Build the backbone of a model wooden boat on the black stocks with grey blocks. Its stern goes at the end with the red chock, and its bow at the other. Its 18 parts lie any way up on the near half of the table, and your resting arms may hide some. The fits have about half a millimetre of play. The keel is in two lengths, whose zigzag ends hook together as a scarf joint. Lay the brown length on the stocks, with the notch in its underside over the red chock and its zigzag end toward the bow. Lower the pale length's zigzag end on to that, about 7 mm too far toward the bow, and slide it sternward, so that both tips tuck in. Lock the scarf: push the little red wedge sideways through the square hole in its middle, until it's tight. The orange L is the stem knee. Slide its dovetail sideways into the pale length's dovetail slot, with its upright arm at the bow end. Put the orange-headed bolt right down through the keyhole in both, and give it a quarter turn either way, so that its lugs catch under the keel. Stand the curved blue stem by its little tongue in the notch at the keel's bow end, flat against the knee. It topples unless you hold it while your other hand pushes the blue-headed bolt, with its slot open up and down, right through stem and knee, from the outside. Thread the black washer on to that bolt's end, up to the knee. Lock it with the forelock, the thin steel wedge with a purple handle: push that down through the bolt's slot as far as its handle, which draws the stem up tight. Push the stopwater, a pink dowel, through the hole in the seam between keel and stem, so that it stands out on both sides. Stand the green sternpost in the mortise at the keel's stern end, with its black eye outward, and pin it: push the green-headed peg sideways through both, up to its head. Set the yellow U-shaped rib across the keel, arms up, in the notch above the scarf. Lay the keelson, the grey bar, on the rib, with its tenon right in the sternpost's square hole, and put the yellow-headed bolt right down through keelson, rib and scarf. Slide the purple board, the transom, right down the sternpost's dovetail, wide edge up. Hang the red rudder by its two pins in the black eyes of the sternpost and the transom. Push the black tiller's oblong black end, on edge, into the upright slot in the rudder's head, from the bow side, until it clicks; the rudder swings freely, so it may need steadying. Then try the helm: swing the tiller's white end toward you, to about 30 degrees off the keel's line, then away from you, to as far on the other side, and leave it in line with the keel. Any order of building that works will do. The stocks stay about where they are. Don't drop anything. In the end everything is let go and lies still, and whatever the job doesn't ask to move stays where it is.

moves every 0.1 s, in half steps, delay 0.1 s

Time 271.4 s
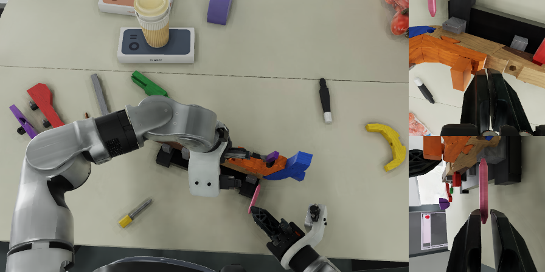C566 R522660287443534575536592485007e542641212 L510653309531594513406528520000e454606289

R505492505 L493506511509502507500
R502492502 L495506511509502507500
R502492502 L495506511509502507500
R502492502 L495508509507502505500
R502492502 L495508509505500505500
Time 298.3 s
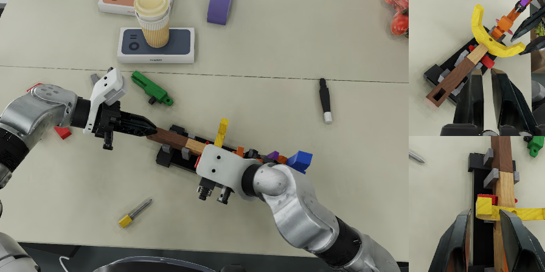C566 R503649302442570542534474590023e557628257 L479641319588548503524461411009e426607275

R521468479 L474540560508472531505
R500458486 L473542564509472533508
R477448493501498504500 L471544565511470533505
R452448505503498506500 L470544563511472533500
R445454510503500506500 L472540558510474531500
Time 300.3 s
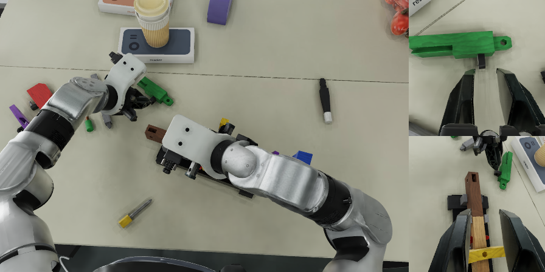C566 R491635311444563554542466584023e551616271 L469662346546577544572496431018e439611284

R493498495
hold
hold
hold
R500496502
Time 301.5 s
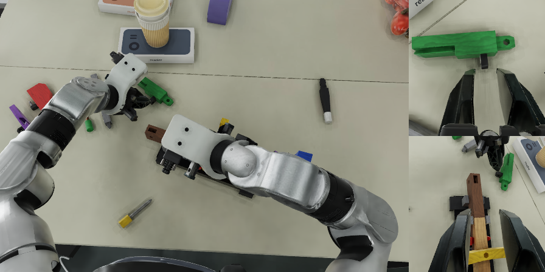C566 R490635310442563553542467585023e552615271 L470663346545578544572498430018e440612284

L503518510
L501518510
L499522506
L501522504
L498516500
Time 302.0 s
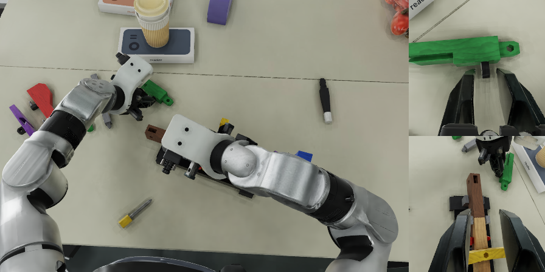C566 R490635310442563553542467585023e552615271 L471666349544577546572500431018e444613285

L498514500
L500514500
L500518500
L498518500
L498514500
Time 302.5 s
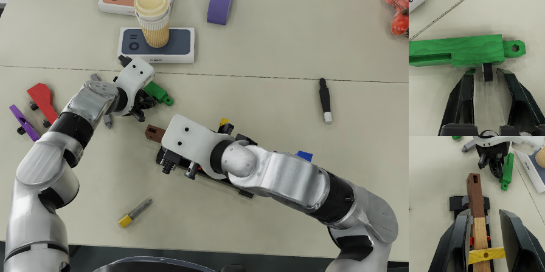C566 R490635310442563553542467585023e552615271 L472669349544577546572500431018e447615286

L498510500
L496506499
L498502498
L500500498500502500482
L497502496500502500482
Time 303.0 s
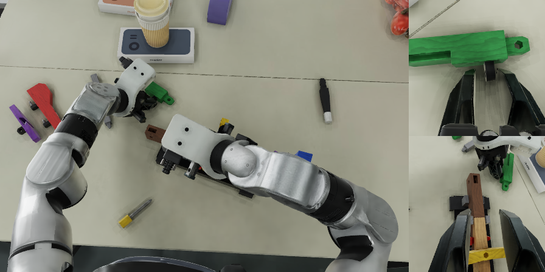C566 R490635310442563553542467585023e552615271 L472670350544577546573500431009e449616286

L497502496500502500492
L499502496500500500493
L500504498498500500493
L500504498
L496502501
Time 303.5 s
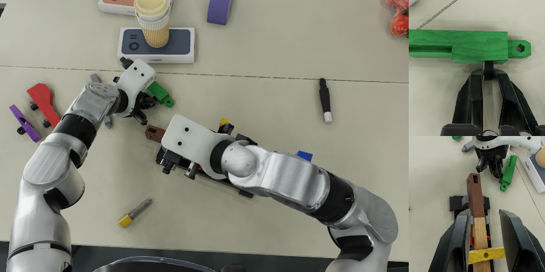C566 R490635310443563553542467585023e552615271 L472670350544577545572500430008e449616286

hold
hold
hold
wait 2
L498488500
L496476499
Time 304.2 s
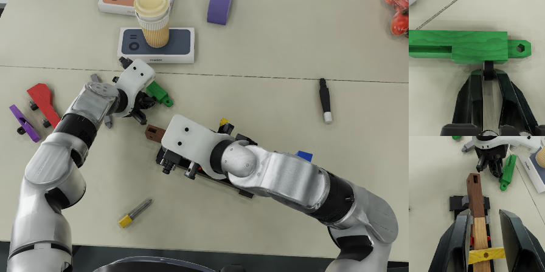C566 R490635310443563553542467585023e552615271 L471670349544578545572500430008e447615286

L497466496506504501493
L504462497514506502493
L509462495527514502493
L513464490531518504493
L514458488539522505493
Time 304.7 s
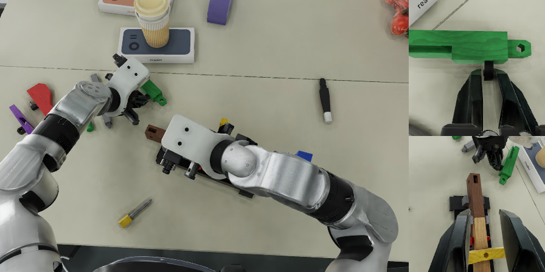C566 R490635310443563553542467585023e552615271 L468665347543575550567510427008e438613282

L517454490543524504493
L514454488545524506493
L516454488545524504493
L512454488545524506493
L512456486545524506493
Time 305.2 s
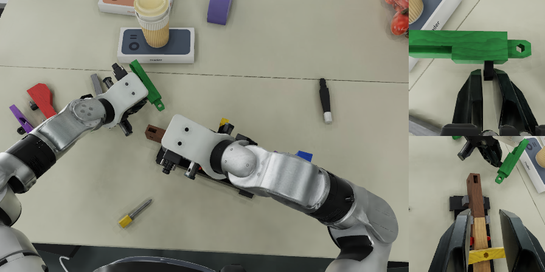C566 R490635310443563553542467585023e552615271 L469659343548563561553535423008e429612276

L510458484545524506493
L510462483543524506493
L510462483545524506493
L508462483545524506493
L505462481545522506493
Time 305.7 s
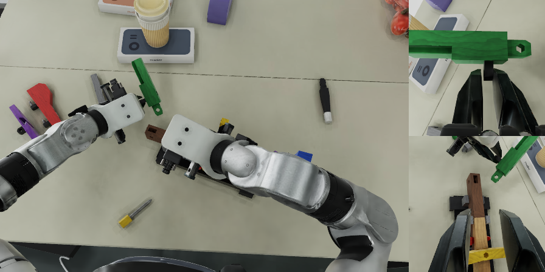C566 R490635310443563552542467585023e552615271 L469654339556547568536560429008e424611271

L505462481543522506493
L505464479543524506493
L505466479543524506493
L501470480543522506493
L499472480543522506493
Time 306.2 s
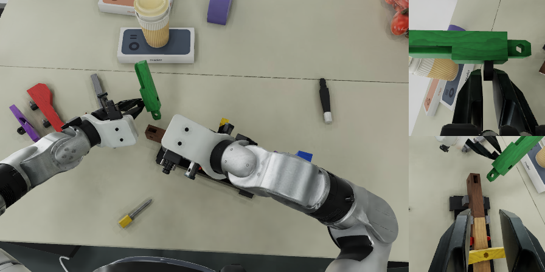C566 R490635310443563552542467585023e552615271 L470648335566529569521581445008e422611268

L499474480543522506493
L497474480544522508493
L499476480543522506493e499514492
L499476480543522506493e501516494
L498480488529512502493
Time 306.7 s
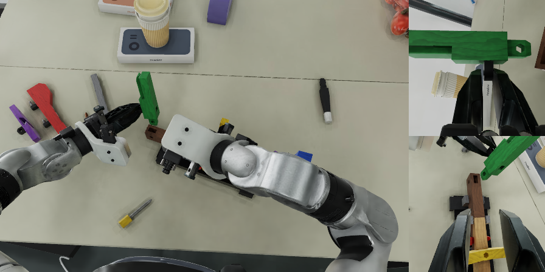C566 R490635310443563552542467585023e552615271 L471646329576515563507595469008e421613267

L497480492529512504493
L497484490531514502493
L495490491533516504493
L495492493531514504493
L497494496525510503493
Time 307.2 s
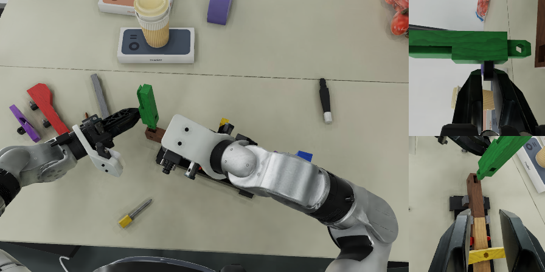C566 R490635310443563552542467585023e552615271 L471645327583506555500599488008e422615267

L496496499518506500493
L496494501514504498493
L496494503510502499493
L496496503508502499493
L498496502506500497493
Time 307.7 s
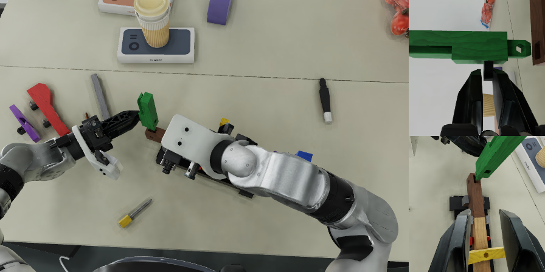C566 R490635310443563552542467585023e552615271 L471645327585503552498600497008e424616268

L498496502
L496492503
L498494502
L498494502
L496494503
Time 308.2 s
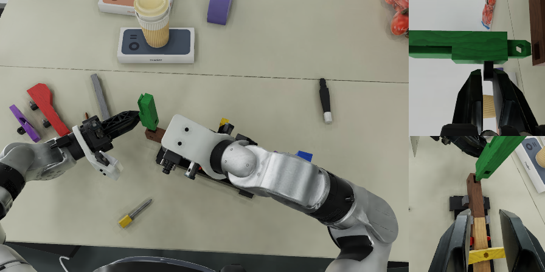C566 R490635310443563552542467585023e552615271 L471645326586502552498600498008e424617269

L496496503
L498496502
hold
hold
hold
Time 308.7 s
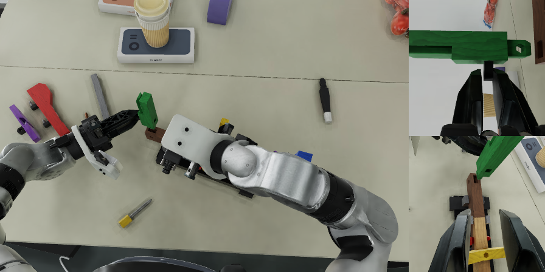C566 R490635310443563552542467585023e552615271 L470645327585501552499600499008e424617269

L500502500
L500506500
L500510500
L500512498
L499514496
L499514496
L500516498
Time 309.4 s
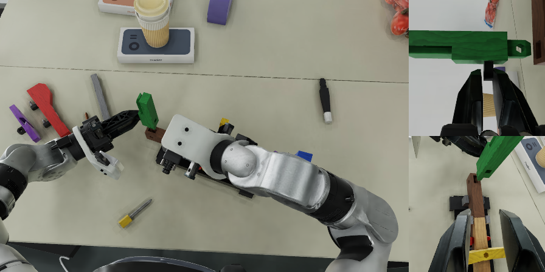C566 R490635310443563552542467585023e552615271 L470646327585500553501600499008e425618269

L500518498
L500520498
L500520498
L500522498
L502524498501502504493
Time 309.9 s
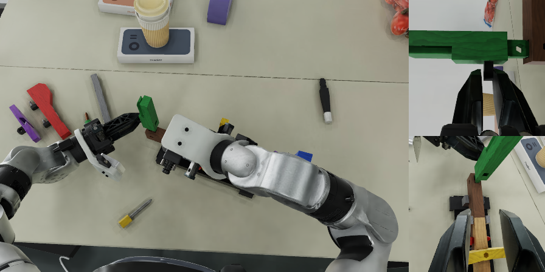C566 R490635310443563552542467585023e552615271 L470648327585499553502600499008e426620270

L502524498
L502528498499502506493
L502532498499502508493
L502532498499502510493
L504534497498502512493
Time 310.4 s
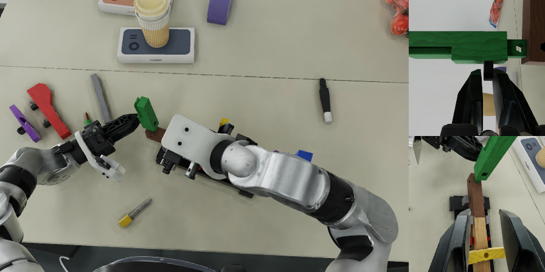C566 R490635310443563552542467585023e552615271 L470649327585493553506600502008e428621271

L504534497496502513493
L504532497496502513493
L504532497494502513493
L504532497494502515493
L503532495494502515493
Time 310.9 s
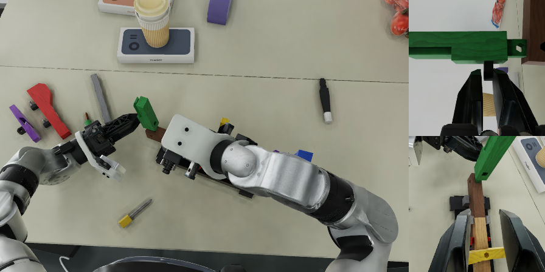C566 R490635310443563552542467585023e552615271 L470649327585492552507600503008e429622271

L503532495494502515493
L503532495494502515493
L503532495494502515493
L503532495494502515493
L504532497494502515493
L504532497494502515493
L503532495494502515493
L503532495496502513493
L503532495496502513493
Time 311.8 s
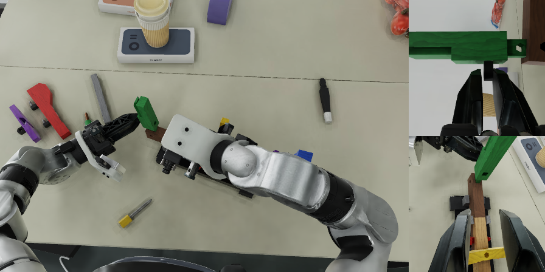C566 R490635310443563552542467585023e552615271 L470649327585493552507600503008e429622271

L503530495494502515493
L503526495494502515493
L504522497494502515493
L502506498497502508493
L502500498497502506493
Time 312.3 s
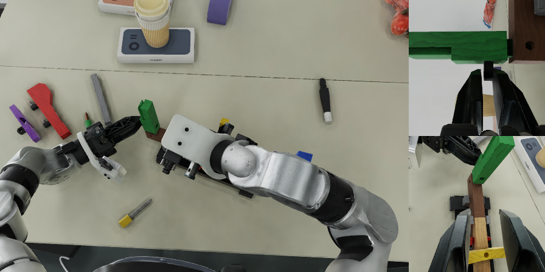C566 R490635310443563552542467585023e552615271 L470652327586499552500600501008e429622271

L500498500
L500496500
L500494500
L500492500
L500492500501502504493
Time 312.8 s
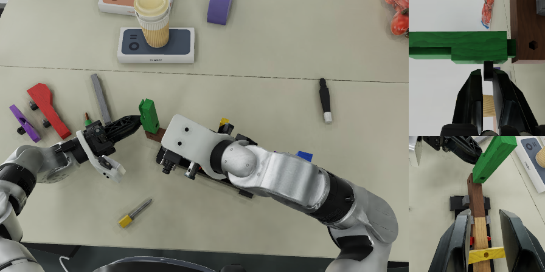C566 R490635310443563552542467585023e552615271 L470650327586501552499600501008e428620271

L500494500
L500494500
L500494502
L499496504
L499498504
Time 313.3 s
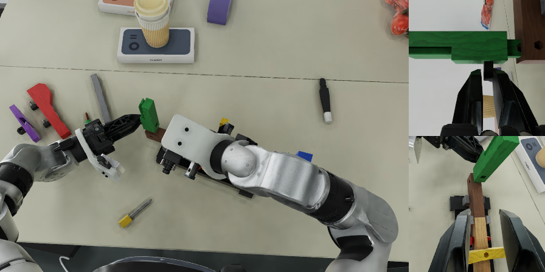C566 R490635310443563552542467585023e552615271 L470649327586502551498600501008e427620271

L501502506
L503506504
L504508499
L502510498
L502510498
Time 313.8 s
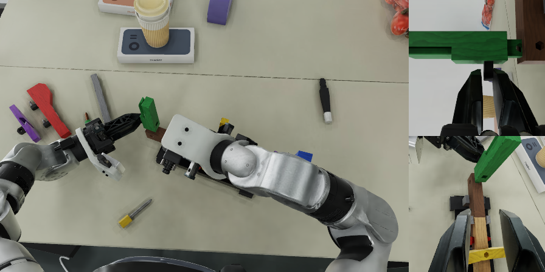C566 R490635310443563552542467585023e552615271 L471649327586501551499600500008e428620271

L498512498
L500514500
L500516500
L502514502
L502510500
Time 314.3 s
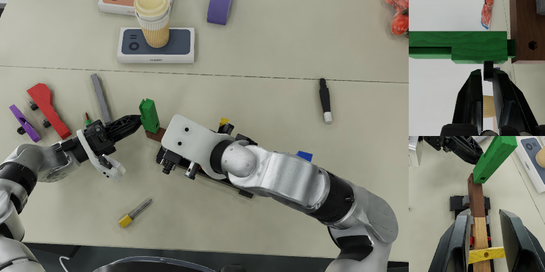C566 R490635310443563552542467585023e552615271 L470651327586501551499600500008e428621271

L504510499
L504510497
L502510498
L500512498
L498514500
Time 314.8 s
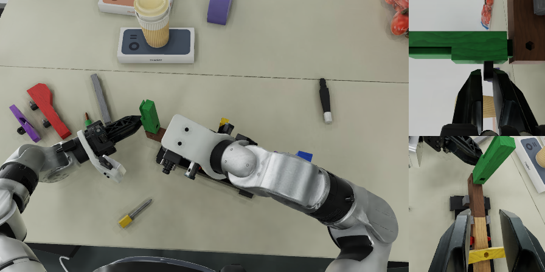C566 R490635310443563552542467585023e552615271 L470652327586500551499600501008e429621272

L500516500
L502514500
L502510500
L502508500
L502508500499502506493
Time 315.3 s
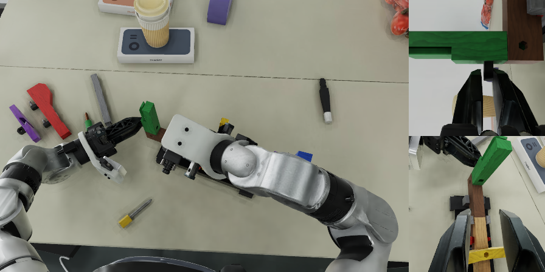C566 R490635310443563552542467585023e552615271 L470653327586500551500600501008e430622272

L502508500
L502508500
L502508500
L502506500
L502506498
L502506498
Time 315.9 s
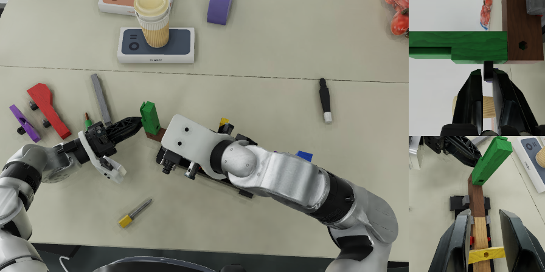C566 R490635310443563552542467585023e552615271 L470653327586501551499600501008e430622273

L500506500
L500506500
L500506500
L502504498
L502504498
L500504500
L500504500
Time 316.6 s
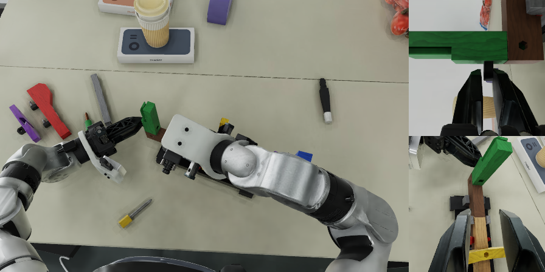C566 R490635310443563552542467585023e552615271 L471653327586501550498600501008e430622273

L500506500
L500502500500500500514
L500498500500500498511
L502498498500500498508
L500492498
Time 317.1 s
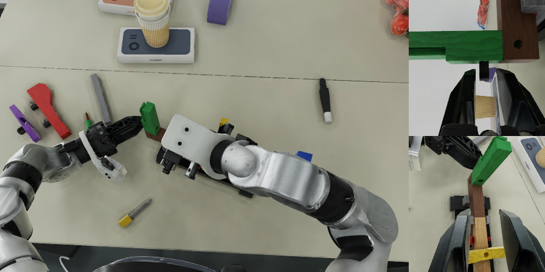C566 R490635310443563552542467585023e552615271 L471654328586503551496600501018e430622272

L484494490
L470494484
L460494475500500498500
L460496471498500500500
L462498475495500509500
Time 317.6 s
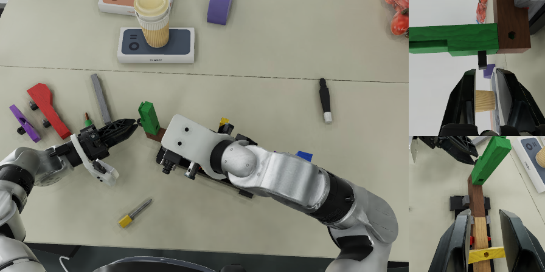C566 R490635310443563552542467585023e552615271 L465655325585505552494600500018e427620270

L469496482492498517500
L470498490488496530500
L471496496487494534500
L476494501487496536506
L476496505487496536506
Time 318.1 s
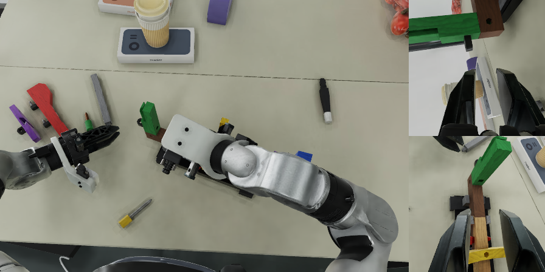C566 R490635310443563552542467585023e552615271 L457656322580531552469595491020e421612266

L477494509487494538505
L477494507487494538500
L477494509487494538500
L479494511489496538500
L479496511487494538500
